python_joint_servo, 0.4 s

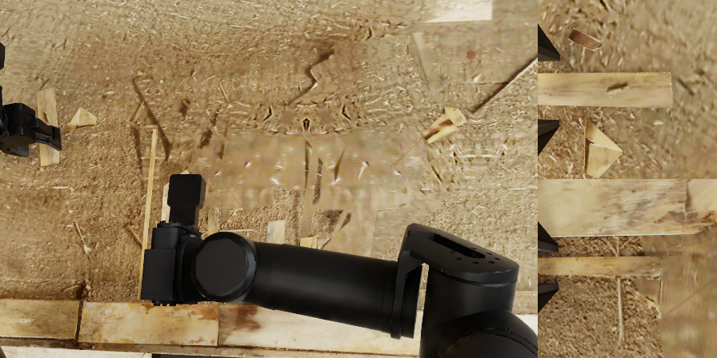R joints -28 -24 85 -103 -115 9 -82, 183 16 17, 0 0 -100, 0 -100 0, 29. L joints -49 52 -73 -72 122 50 47, 399 329 33, 0 0 -100, 18 -98 0, 56. Camera 137 -194 853, 23 14 -96, 3 -99 -13
right.servo_j([-0.495, -0.415, 1.482, -1.792, -2.005, 0.160, -1.423])
right.gripper.move(0.029)
left.servo_j([-0.857, 0.911, -1.265, -1.259, 2.137, 0.866, 0.819])
left.gripper.move(0.056)

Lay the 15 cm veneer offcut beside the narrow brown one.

right.servo_j([-0.495, -0.417, 1.482, -1.794, -2.005, 0.158, -1.423])
right.gripper.move(0.030)
left.servo_j([-0.856, 0.896, -1.268, -1.232, 2.117, 0.868, 0.797])
